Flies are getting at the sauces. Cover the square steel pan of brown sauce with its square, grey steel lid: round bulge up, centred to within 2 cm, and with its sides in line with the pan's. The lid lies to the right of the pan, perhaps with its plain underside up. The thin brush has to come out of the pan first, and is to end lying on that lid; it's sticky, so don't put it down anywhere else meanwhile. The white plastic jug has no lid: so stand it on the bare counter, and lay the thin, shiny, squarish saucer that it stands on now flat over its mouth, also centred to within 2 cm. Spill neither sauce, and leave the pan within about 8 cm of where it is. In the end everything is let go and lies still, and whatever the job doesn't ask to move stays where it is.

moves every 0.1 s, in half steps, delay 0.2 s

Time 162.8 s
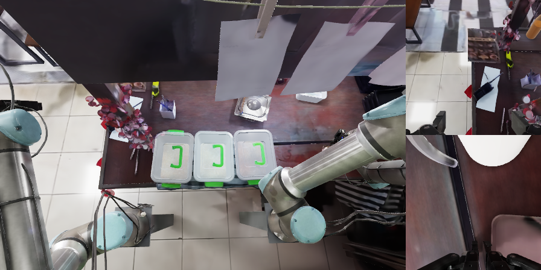C569 R674773339503599515481516403011 L364645330500589546600499502088

R500500500
R501498506
R501498506
hold
R500498498
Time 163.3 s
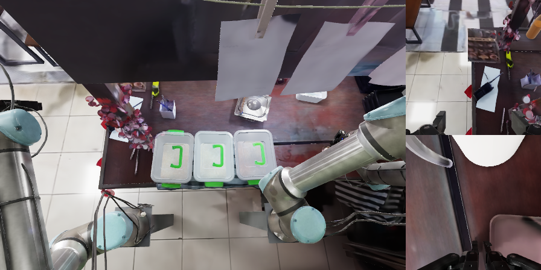C569 R674773338503599515481515403011 L364645330500589546600499502088

R499498492
R498498484
R495498474
R496496468
R494496464
R494496462
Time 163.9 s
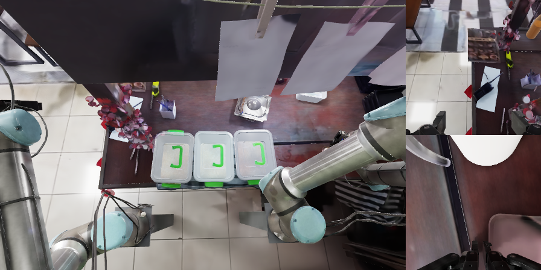C569 R674773337502599515481515403011 L364645330500589546600499502088

R494496462
R494496462
R494498462
R494498462
R494498462
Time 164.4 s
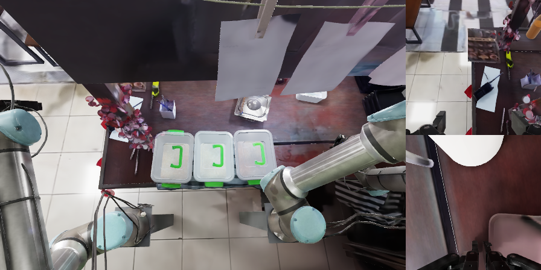C569 R672773331502599515481515403011 L364645330500589546600499502088

R494496462
R494496462
R494496462
R494496462
R497496470
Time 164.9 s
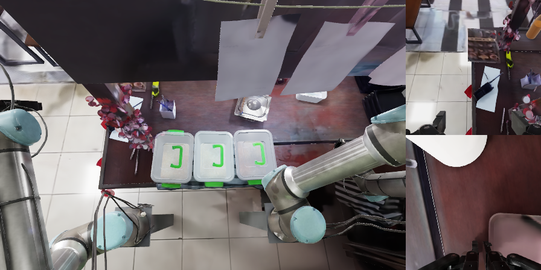C569 R671773326502599515481515403011 L364645330500589546600499502088

R497498472
R497498474
R497498476
R495498476
R496496478
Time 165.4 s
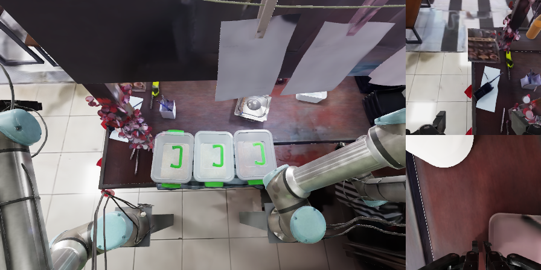C569 R670773321502599515481515403011 L364645330500589546600499502088

R496496478
R498496480
R498496482
R498498484
R498498484
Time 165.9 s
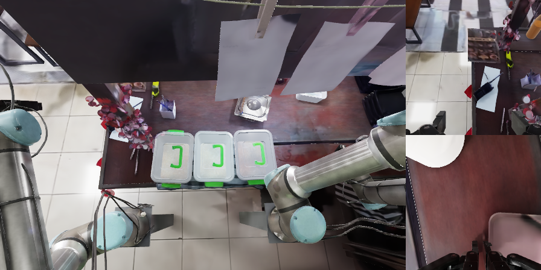C569 R670773318502599515481515403011 L364645330500589546600499502088

R498498486
R498496486
R499496488
R499496490
R499496492
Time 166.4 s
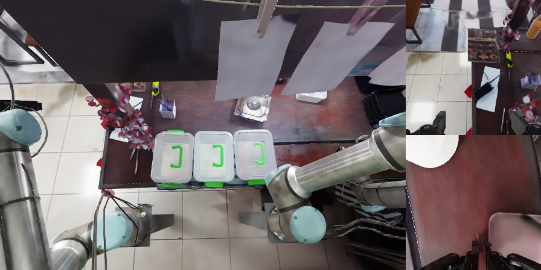C569 R669773316502599515481515403011 L364645330500589546600499502088

R499498492
R501498492
R501498492
R501498490
R499496490
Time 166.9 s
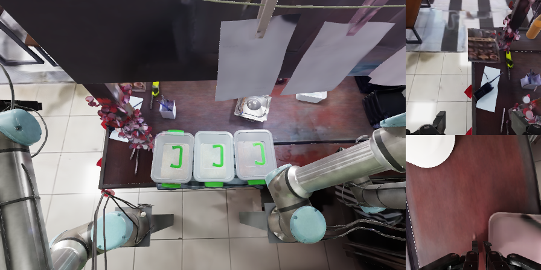C569 R669773315502599515481515403011 L364645330500589546600499502088

R499496490
R499496490
R499496492
R499498494
R502498496
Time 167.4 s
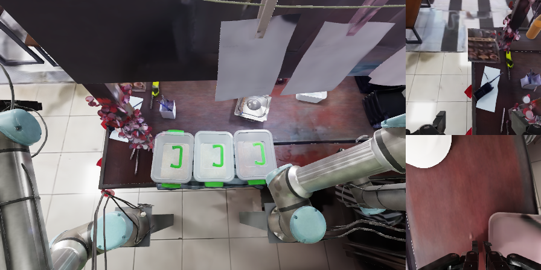C569 R669773314502599515481515403011 L364645330500589546600499502088

R502498496
hold
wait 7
R500476502502498500500
R500452502504494502500
R502452496508478503500
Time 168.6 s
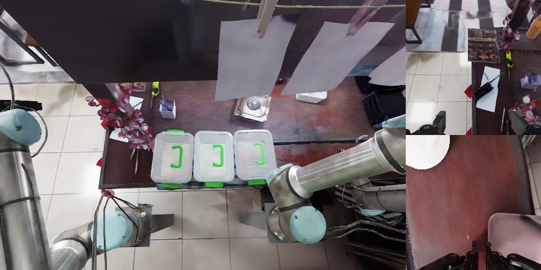C569 R669772313503599515481516403011 L364645330500589546600499502088

R503460488513464505500
R504472479517452506500
R505482473521444506500
R507488471523442506500
R509490469523440506500
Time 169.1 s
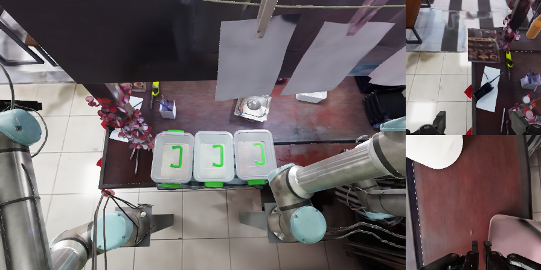C569 R669767312499598520493520402011 L364645330500589546600499502088

R509490469523438506500
R509490469523438506500
R509490469523438506500
R509492469523438506500
R508492465525440507500
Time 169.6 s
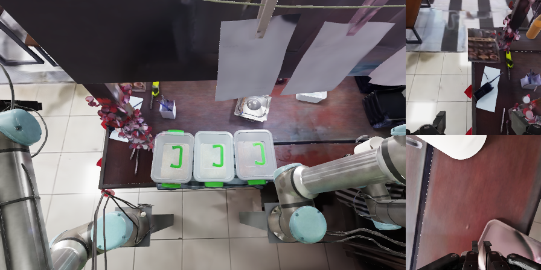C569 R671765307486594530526533409011 L364645330500589546600499502088

R508492463527440507500
R510494459529452511500
R509494457530464513500
R509496455530474515500
R508496459528482515500
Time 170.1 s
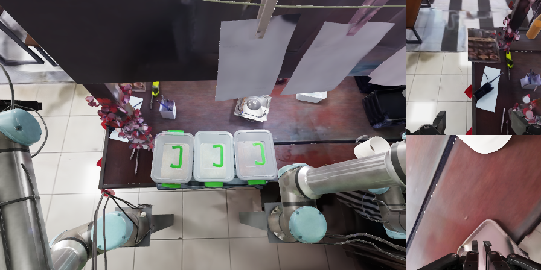C569 R672764301473589536549545426011 L364645330500589546600499502088

R508498459528490515511
R508498461526496515511
R508500463524502515511
R508500463522504516511
R508500467520506516500
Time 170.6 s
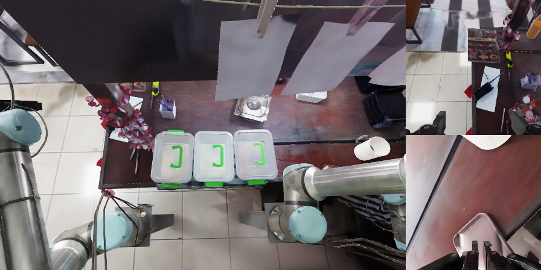C569 R673763295464582545550558436015 L364645330500589546600499502088

R507500469518506514507
R507500473517506512507
R505500475515506512507
R506500477515504510507
R504500479513504511500
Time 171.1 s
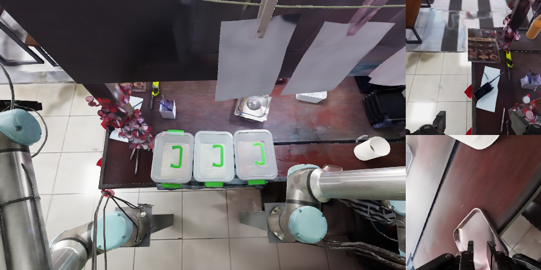C569 R674763291460574554544568441024 L364645330500589546600499502088

R504500481511504509500
R502502484511504509500
R502502486509504507500
R502502486509502507500
R503502488507502507500
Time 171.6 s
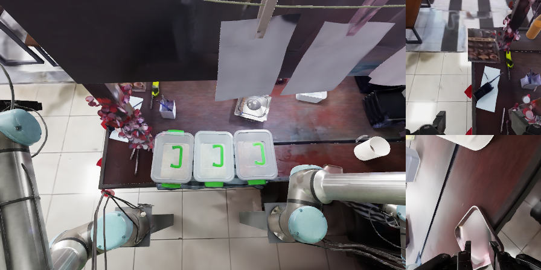C569 R675763287458568560540573445028 L364645330500589546600499502088

R503500490507502505500
R501500490507502505500
R501500492507502505500
R501502492505502506500
R501502492505502506500
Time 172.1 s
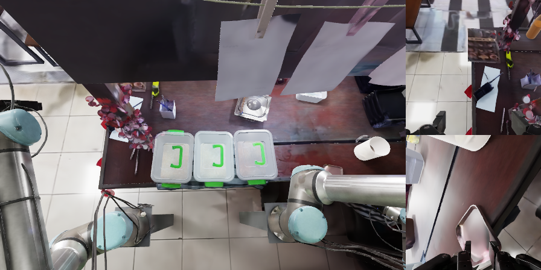C569 R676763286457564563537576447028 L364645330500589546600499502088

R501502492504502504500
R501502492504502504500
R501502492504502504500
R501502492504502504500
R501502494505502506500
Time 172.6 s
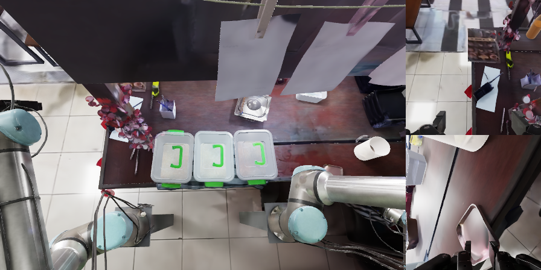C569 R676763284456562565535578449028 L364645330500589546600499502088

R501500494505502506500
R501500494505502506500
R500500496
R500502496
hold
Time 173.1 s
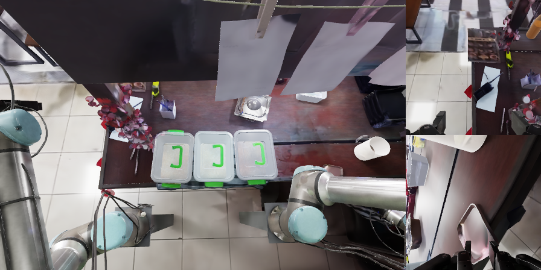C569 R676762283456560567533580450028 L364645330500589546600499502088

hold
hold
hold
hold
hold
hold
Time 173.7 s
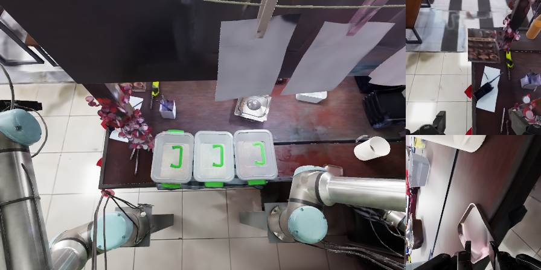C569 R676763283455559568531581451028 L364645330500589546600499502088

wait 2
R500504500508500503500
R500510502517500508500
R500520502528500517500
R498528502539500524500
R498532500545502529500
R498534500548502531500
R498528500539502526500
R500526500537502524500
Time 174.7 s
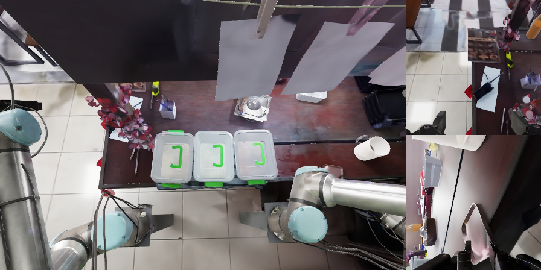C569 R676766283450541576522591466028 L364645330500589546600499502088

R500526500535502522500
R500524500534502520500
R500524500532502521500
R498522502532502521500
R498520502528502519500
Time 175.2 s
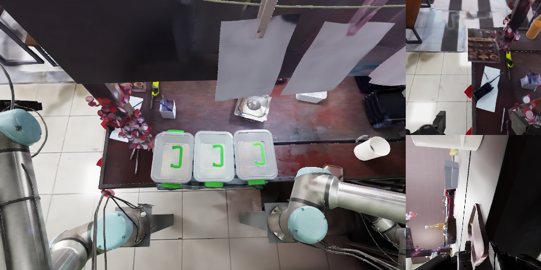C569 R676770283447519583510598484028 L364645330500589546600499502088

R497514506522500514500
R495510509515500510500
R493506511511500507500
R493504513509500505500
R491504513506500503500
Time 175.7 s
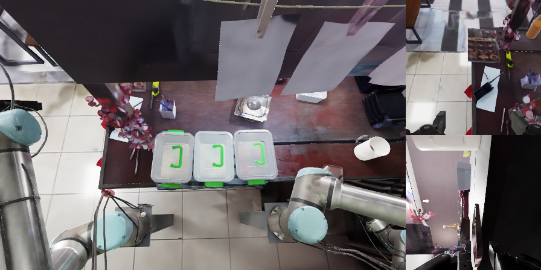C569 R675773284446505584502600496028 L364645330500589546600499502088

R493504511
R493502511
R495502509
R495500509
R493500509
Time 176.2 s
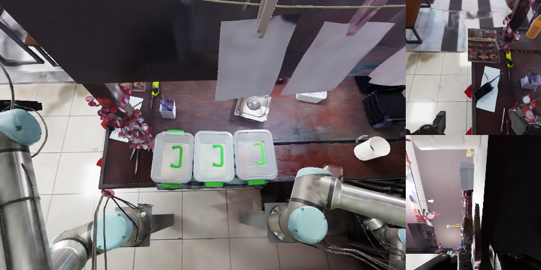C569 R675773285446502584501600499028 L364645330500589546600499502088

R493500509
R493500509
R495500509502500502500
R495500509
R495500509
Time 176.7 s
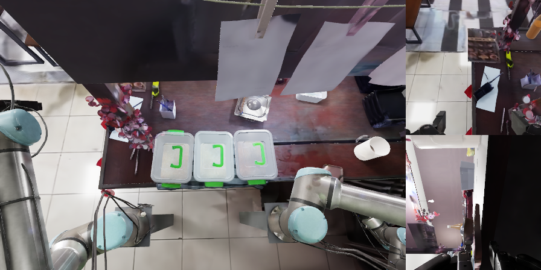C569 R674773286446501584501600499028 L364645330500589546600499502088

R495500509
R495500509
R495500509
R495500509
R495500507
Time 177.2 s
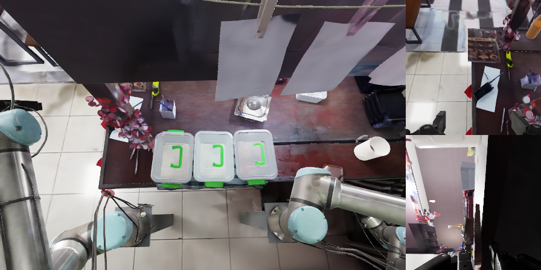C569 R673773287446500584500600500028 L364645330500589546600499502088

R496500504
R498500502500500500472
R498500502500500500472
R498500502500500500472
hold
